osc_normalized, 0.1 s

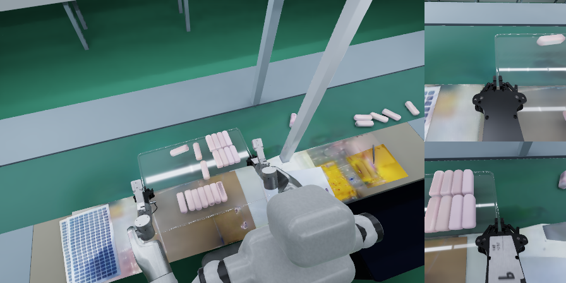R 492 -134 46, 77 -9 -63, -6 -100 6, 8. L 480 413 44, 86 0 -50, 1 -100 1, 7. Camera -51 243 1168, 52 -16 -84, -29 -96 0

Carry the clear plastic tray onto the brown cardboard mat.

[-0.014, 0.008, -0.003, 0.000, 0.000, 0.000, 1.00, -0.016, 0.007, -0.005, 0.000, 0.000, 0.000, 1.00]
